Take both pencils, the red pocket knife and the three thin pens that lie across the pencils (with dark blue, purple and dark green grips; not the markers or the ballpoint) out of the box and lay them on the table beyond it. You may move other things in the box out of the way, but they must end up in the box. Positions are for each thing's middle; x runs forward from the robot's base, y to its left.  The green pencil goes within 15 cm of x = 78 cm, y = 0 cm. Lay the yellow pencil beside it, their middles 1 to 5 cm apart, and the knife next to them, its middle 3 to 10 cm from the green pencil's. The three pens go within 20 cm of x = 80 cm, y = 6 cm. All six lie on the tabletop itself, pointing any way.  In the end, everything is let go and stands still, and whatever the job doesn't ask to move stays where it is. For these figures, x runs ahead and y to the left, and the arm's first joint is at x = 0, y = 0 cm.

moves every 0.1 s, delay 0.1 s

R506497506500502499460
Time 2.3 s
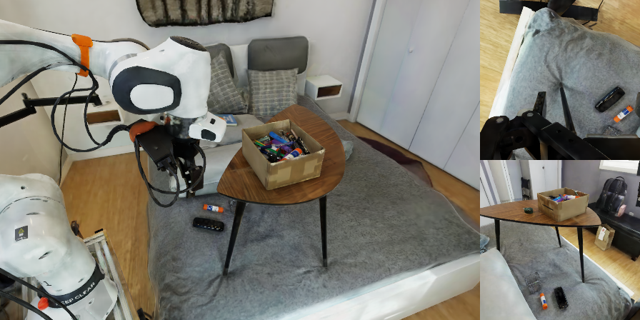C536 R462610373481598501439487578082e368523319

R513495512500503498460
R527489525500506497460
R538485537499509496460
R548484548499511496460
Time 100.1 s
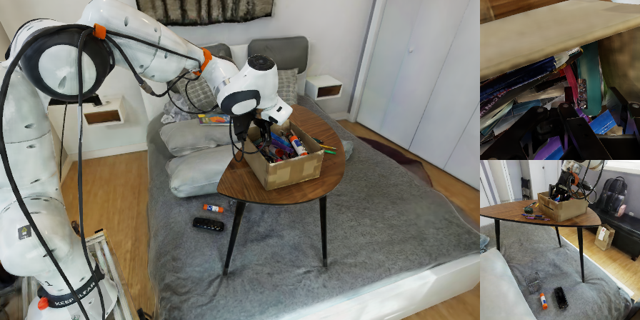C536 R523623452511591541487461591034e423525362

hold
hold
R499500500500499501466
R499500499500499501466
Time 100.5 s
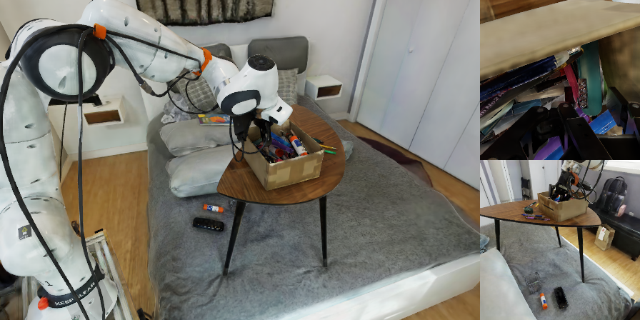C536 R523624452510591541487461591031e423525362

R499500499500499501469
R498500500500499501477
R498500500500500501479
R498500500500500501479
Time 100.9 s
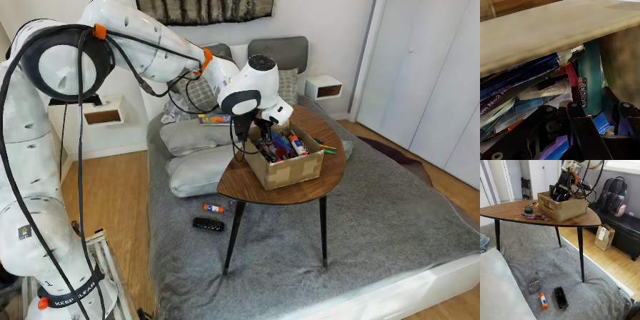C536 R524623452511591541486461591021e423525362

R498500500500500501479
R498500500
R498500500
R498500500
R498500500
R498500500
R498500500
R498500500
R498500500
R498500500
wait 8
R500497501500500495490
R502494501500500491490
R504491501501501486490
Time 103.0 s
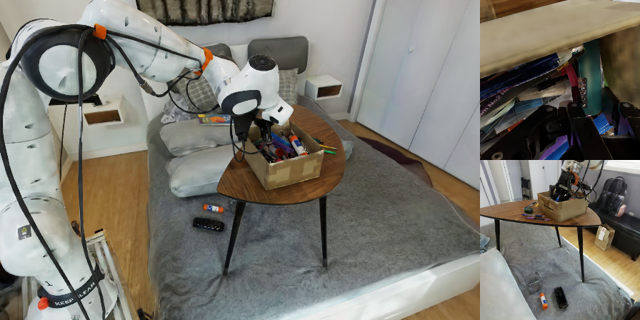C536 R523623452510591541486461591020e423525362

R505488502501501481490
R507485502501502481490
R509482502501502481490
R513480501501504485490
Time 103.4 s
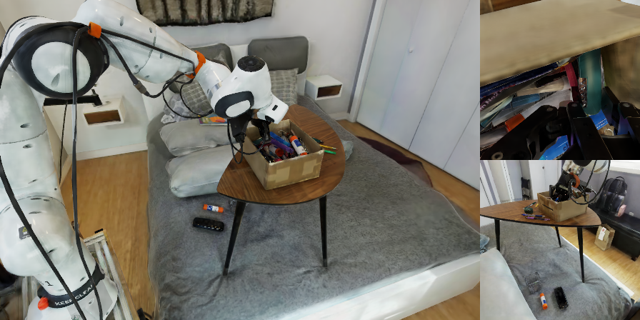C536 R524622453521589541481462591020e421524361

R516477502501504487490
R518468501502504490490
R520460500502504491490
R521454499501503493490
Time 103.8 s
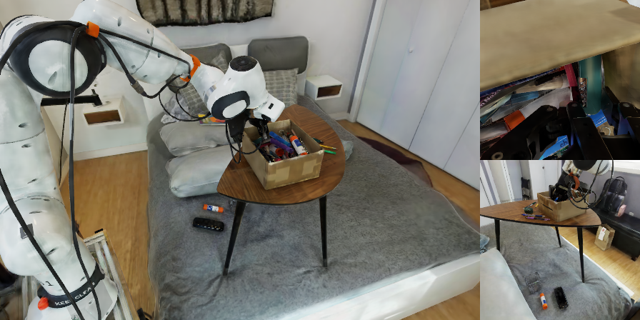C536 R524621453525588540482464591020e420524361

R522451498499503495490
R530449492491504497490
R539449488484505499490
R550451485481507500490
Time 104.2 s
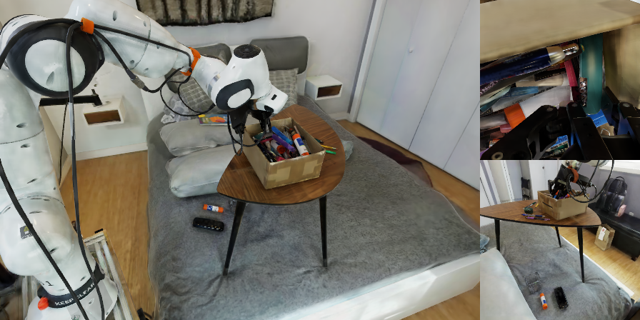C536 R526614452521592532484471594020e421524361

R560454485480509499490
R557466489484508498490
R558480491485511499490
R559488492486513499490
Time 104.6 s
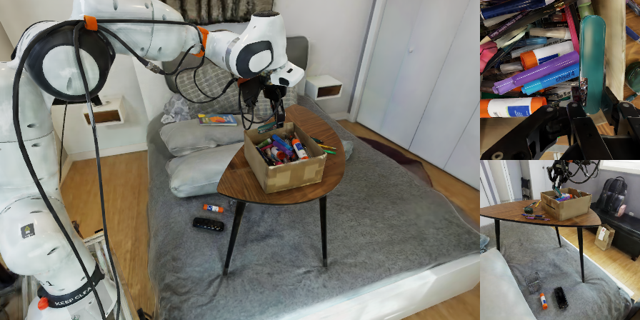C536 R536602445518597515492486599020e427528365

R559490492487514498490
R562489492491516497490
R563488491494518496490
R561488491496518495490
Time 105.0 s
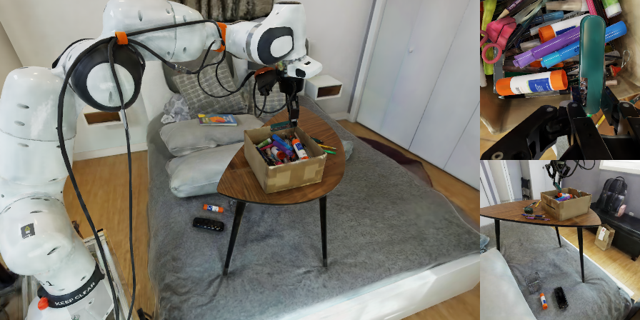C536 R548600441515599504507495600020e437537371

R562489490501518494490
R564490490505518494490
R558491491507516494490
R558494491512515494490
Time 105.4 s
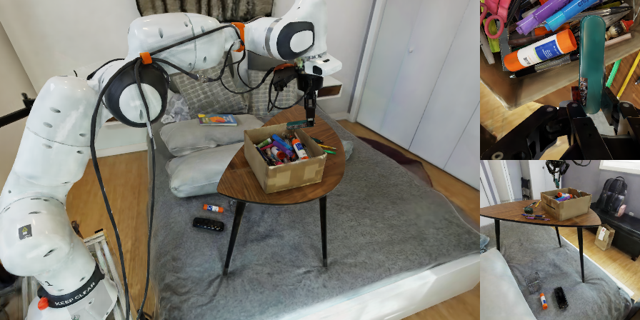C536 R561598436516599504524492597020e446546373

R558497492515514493490
R549498495513511493490
R550503497517510494490
R550509501520509495490
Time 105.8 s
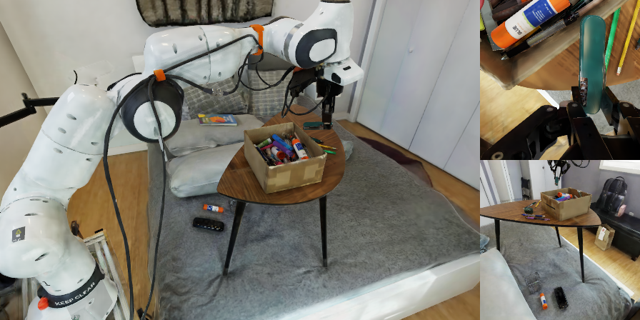C536 R573598432517597516534479592020e454552370

R548521504523507498490
R545531503524505500490
R536527503517503499490
R528531505511501498490
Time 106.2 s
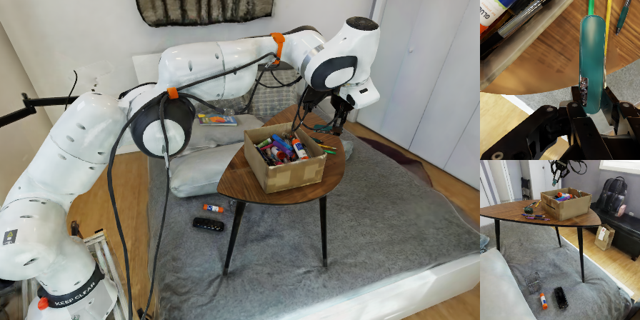C536 R582606432514592537542461582020e459557366

R521534510507500498490
R517539514506499498490
R516530511504500497490
R515531508502500497490
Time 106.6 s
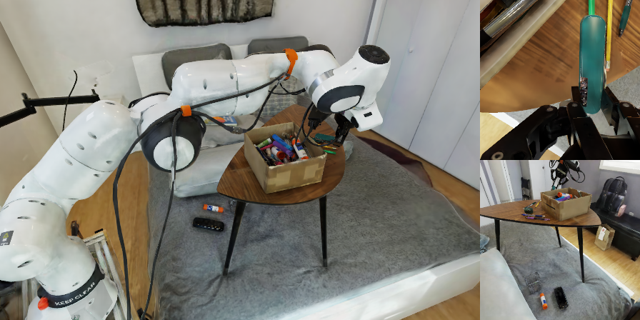C536 R583617434509589544543457579020e462562365

R512528506501500496490
R511527506500500496490
R510526505499500496490
R509524503499500496490
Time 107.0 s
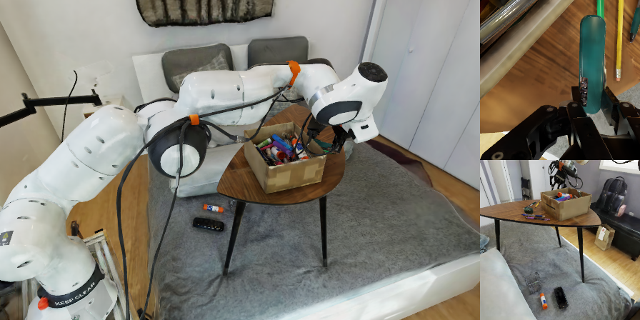C536 R582625436507589545544457579020e464565365

R510520503499500495490
R511517502499500495490
R511515500499501494490
R511514500499501494490
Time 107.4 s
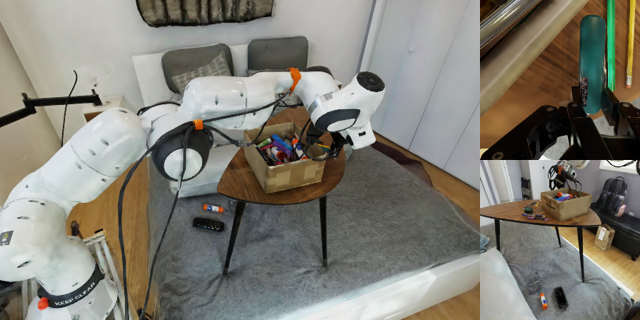C536 R582629437505589545544457579020e464567366

R511513499499501494490
R510513499498501494490
R511512499498501494490
R511510499498501494490
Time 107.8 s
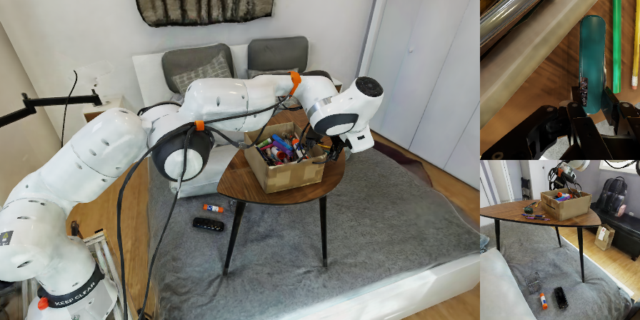C536 R582632437506589545544457579020e465567366

R511508499498500494490
R510506499498500494490
R511505499498501494490
R511505499498501494490
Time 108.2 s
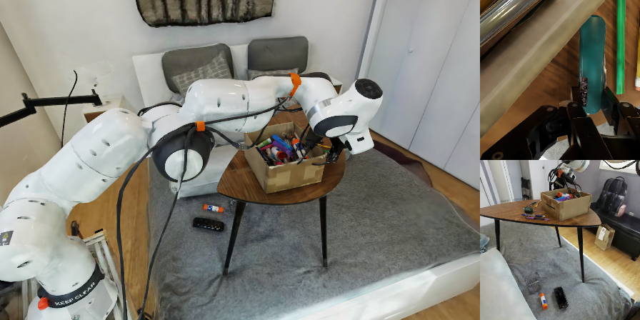C536 R582633437506589545543457579020e465567366

R511505499498501494490
R509504499498501495490
R507503497498500496490
R504502497
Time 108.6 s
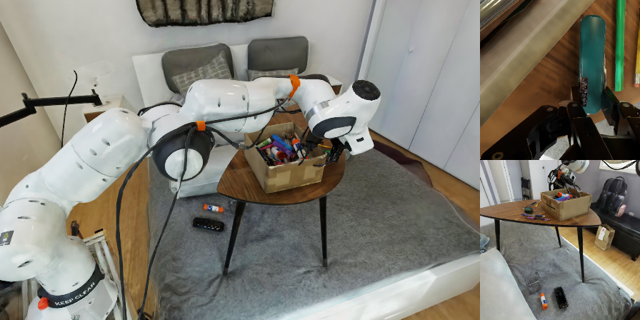C536 R584634438509589545542456579020e464568366

R502500497
R501500497
R500499498
hold
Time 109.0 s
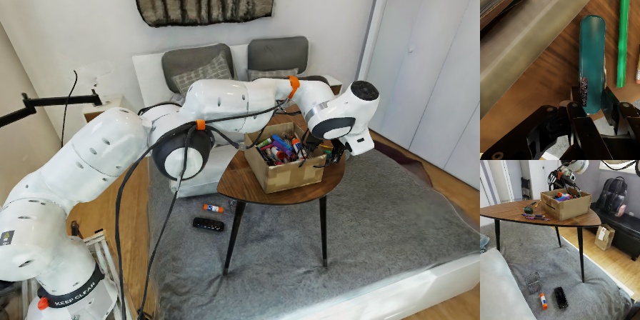C536 R585634437511589544541456579020e464568367

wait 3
R499498500
R499498500
R499498501
R499498501
R499499500500500501514
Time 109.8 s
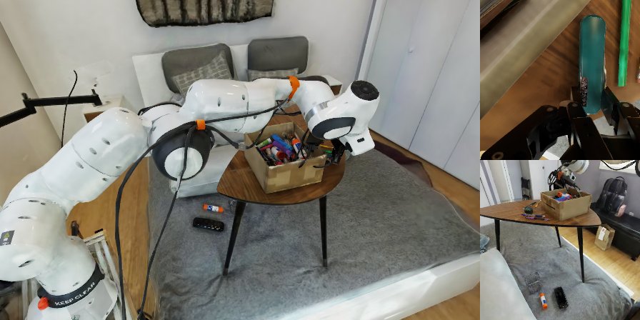C536 R585634437511589544541456580020e464567367

R499499500500500501510
R499499500500501501510
hold
hold
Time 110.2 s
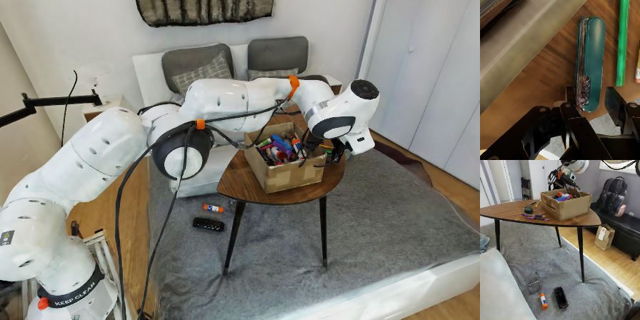C536 R585634437511589544541456580030e464567367

R498502500
R498502500
hold
hold
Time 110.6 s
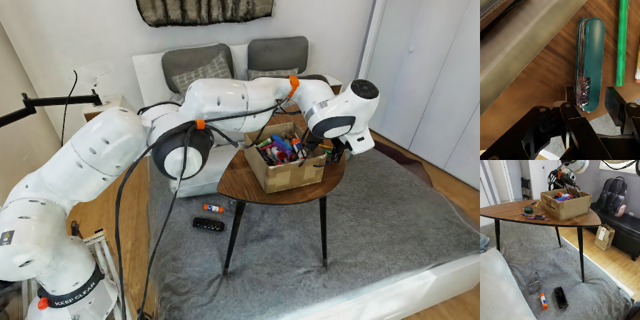C536 R585634437511589544542456580030e464567367

hold
hold
R500492500
R500483500
R500470499
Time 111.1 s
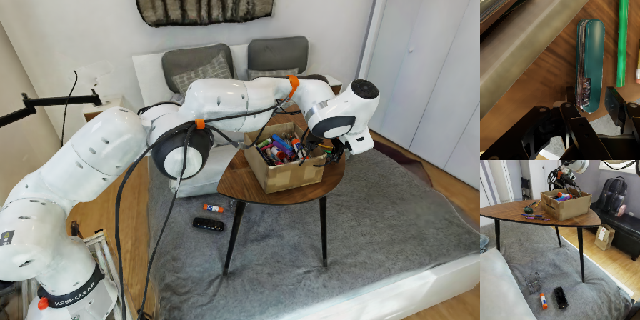C536 R584633437510589544542456579030e464567367

R501460497500502501500
R501461483499505503500
R502466470499507504500
R503478469499506504500
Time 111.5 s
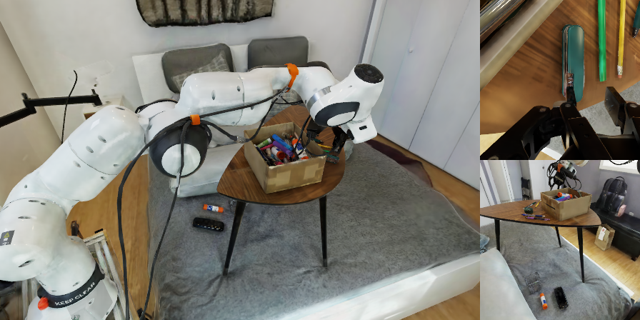C536 R584622435510590543546458578030e464565365

R500486463498507506500
R496491459498509508500
R494493459497509508500
R488495457497510509500
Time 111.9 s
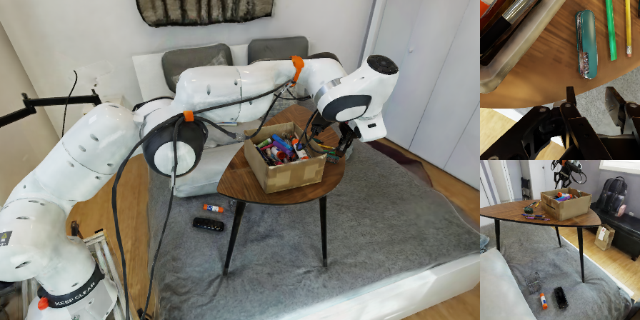C536 R584618423507592540555463575030e463561362

R483497456497512510500
R479498458497512510500
R472500460497513511500
R466502462497514511500
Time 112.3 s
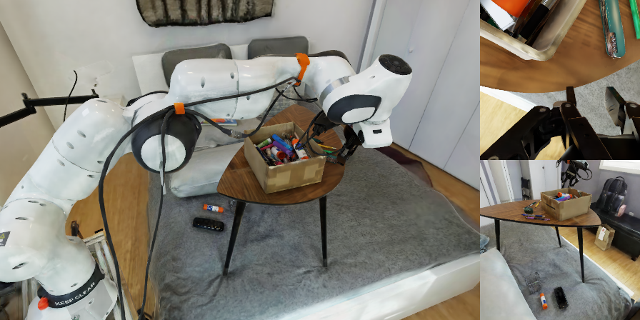C536 R580618410503593535568472568030e461555358

R464503466497514511500
R458504470497515511500
R454505473497516511500
R456505478497514510500
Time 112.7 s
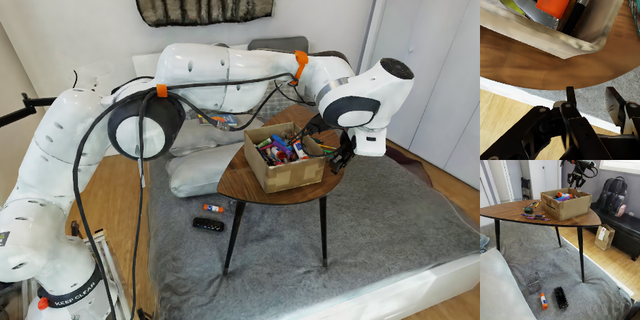C536 R571620401497595532580483557030e455547356

R454506482497515509500
R451507486496516509500
R461506490497513507500
R464505496497512505500
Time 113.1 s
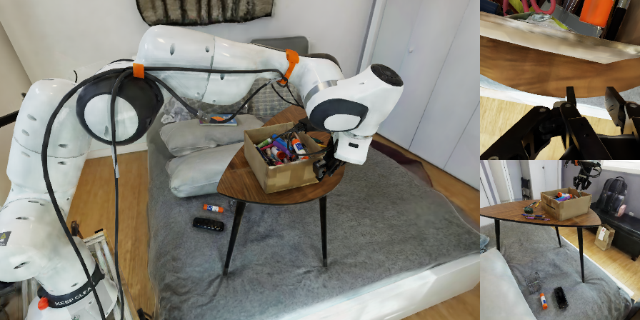C536 R558622395490595529589496545030e448539355

R467505499498512504500
R477504500498509502500
R485501506499505500500
R493499512500503498500
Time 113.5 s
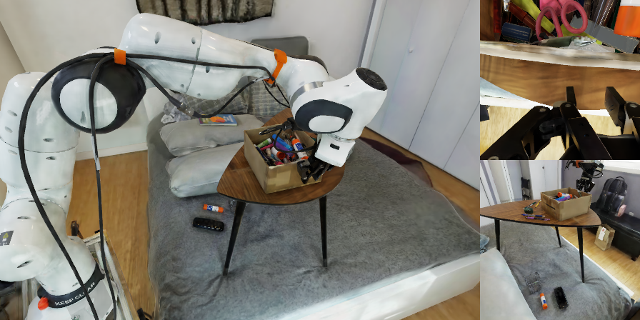C536 R549624395486595528593503537030e443535355

R498499515500502497500
R500499516500501496500
R501499515501501496500
R502499514501501496500
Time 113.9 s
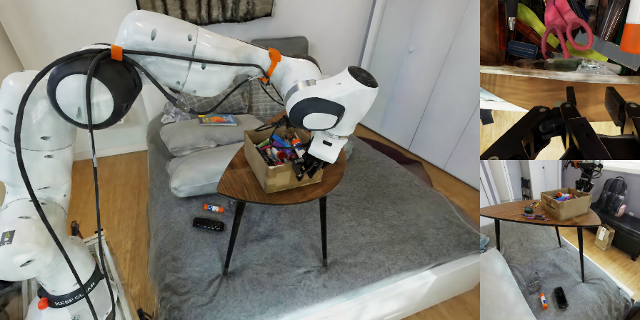C536 R547624399486595527593503537030e442534356

R502498513501501497500
R501498516501500497500
R501498516501500497500
R500498518502500497500
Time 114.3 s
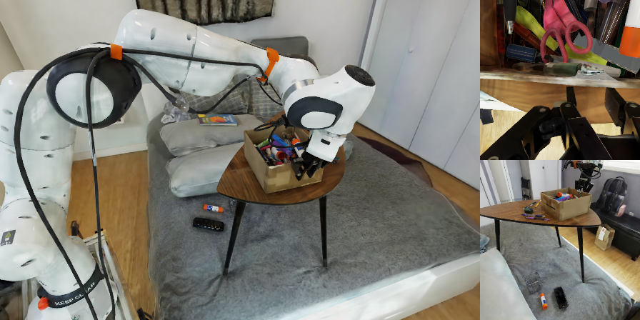C536 R547624399487596527593503536030e441533356

R500498521502500497500
R499498522502500497500
R499498523502500498500
R499498521503500498500
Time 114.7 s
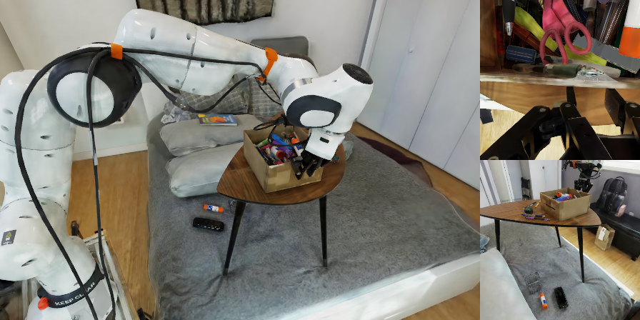C536 R547624401488596526593502535030e441533356

R499499519503499498500
R499499517503499498500
R500499517503499498500
R500499517503499498500
R500499517503499498500
R499499515503500498500
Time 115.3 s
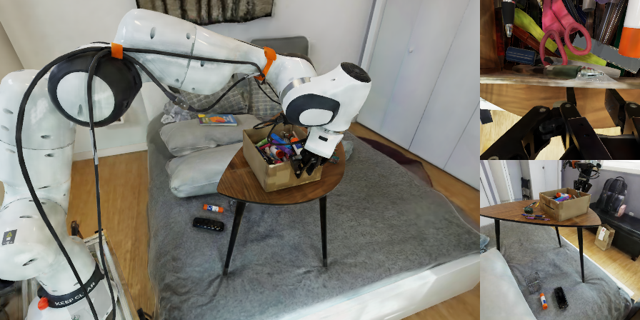C536 R547624402488596526593502536030e441533357

R499499513503500499500
R499499511
R499499507
R500499504
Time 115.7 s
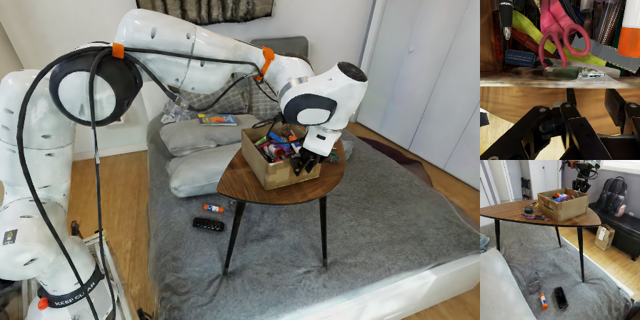C536 R547624405489595528593501536030e441533357

hold
hold
hold
hold
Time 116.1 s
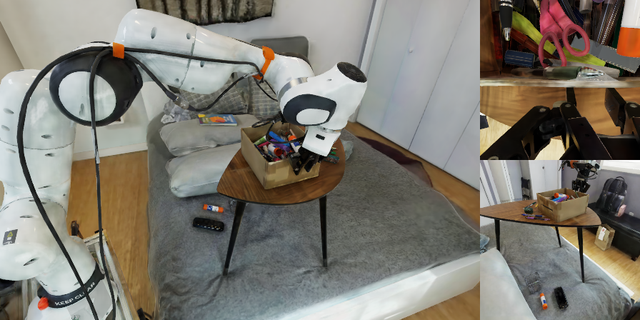C536 R547624406489595528593500536030e440533357

hold
R503494493500500499540
R505488487500500499540
R506474480500500499540
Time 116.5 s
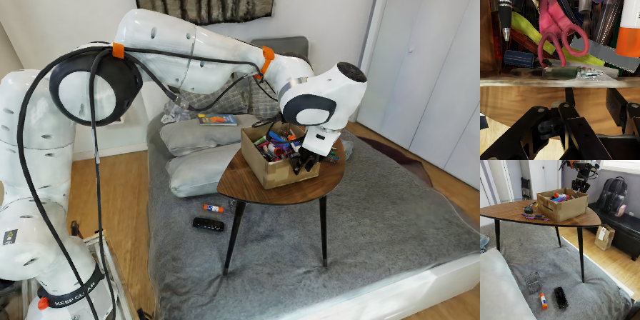C536 R547623406489595529594500535041e440533357

R506462473499499500540
R504448469499499501533
R503439469498499501525
R502435470498499501517
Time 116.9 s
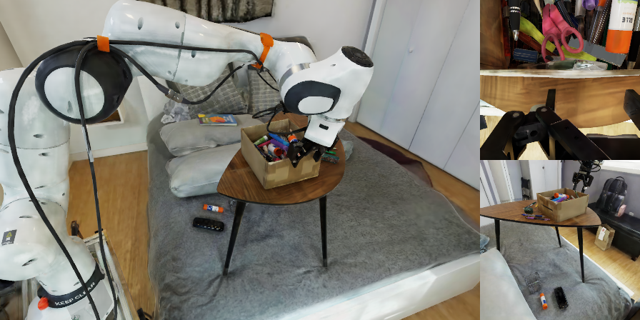C536 R547610402490595531594498535073e438531355

R502435471497499501509
R502443472496500501500
R503452473495501502500
R505472476495501502500
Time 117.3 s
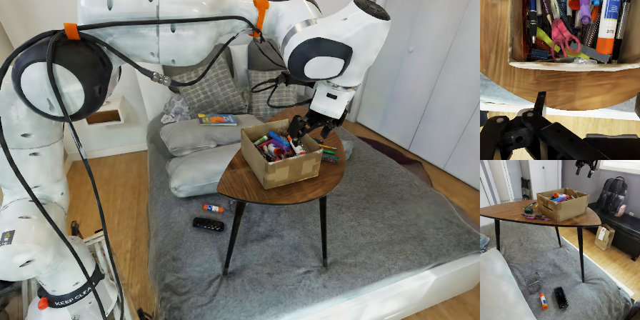C536 R546590399491594533593496537082e435529352

R506488479495501502500
R507499481494501502500
R506504482494501502500
R507505483494502502500
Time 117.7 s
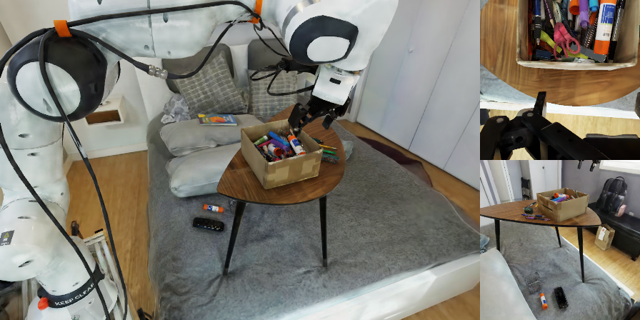C536 R546586398491594533593496537082e435529352

R507505483494502502500
R508503485495501502500
R507501490497501501500
R506500495
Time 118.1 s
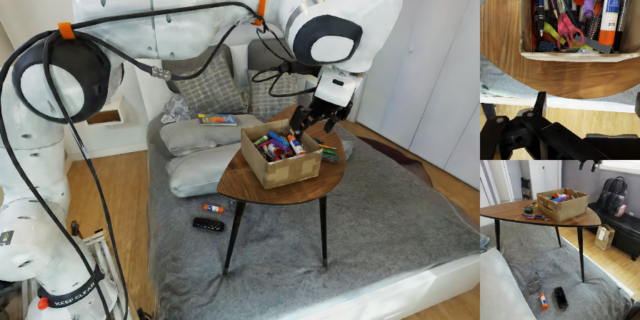C536 R547587394489595529593500536082e437530352

R503499499
hold
R499498501
R498499501
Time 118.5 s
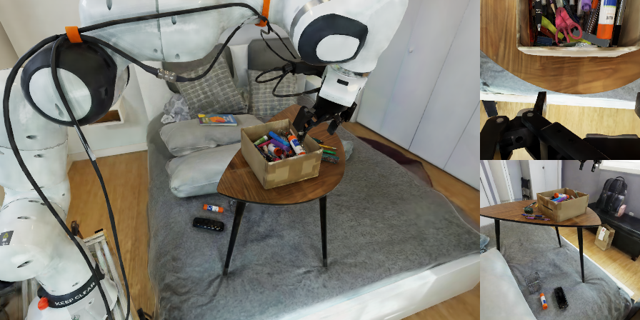C536 R548587394489595528593500536082e438531352

R498500500
R498500500
R498500500
R498501500
R498500500
R498500500
R498501500
R498501500
R498501500
R498500500
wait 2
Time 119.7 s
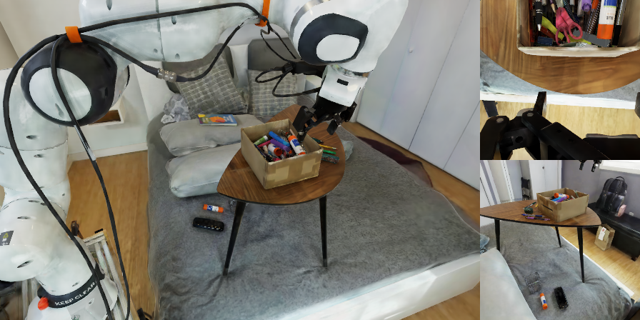C536 R548587394489595528593500536082e438531352

hold
hold
hold
hold
hold
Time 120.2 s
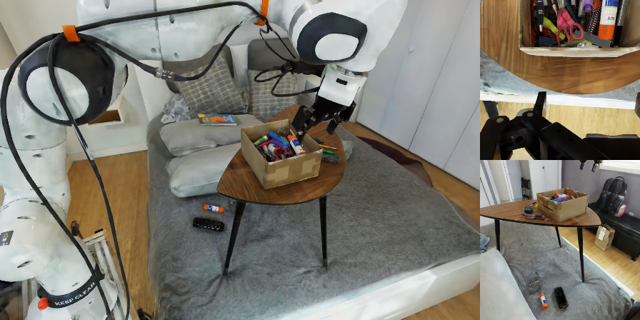C536 R547587394489595528593500536082e438530352

done
